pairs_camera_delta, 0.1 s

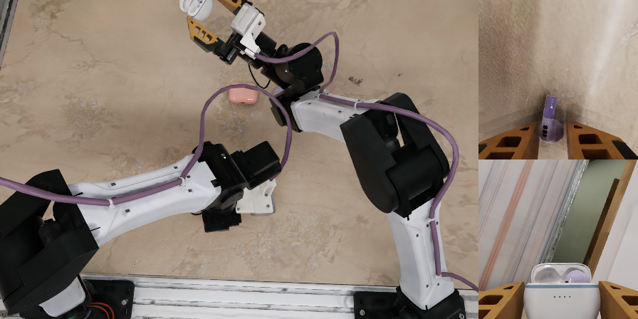R -60 -248 665, -80 -54 -27, 57 -81 -9, 49. L -37 100 792, -3 33 94, 14 94 -32, 15. Camera 802, 1 -31 -95

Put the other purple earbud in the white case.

R: position x=+0 y=+0 z=+0 grip=-7 | L: position x=+1 y=-4 z=-8 rotation rx=+0.6 ry=+0.9 rz=-0.2 grip=-3
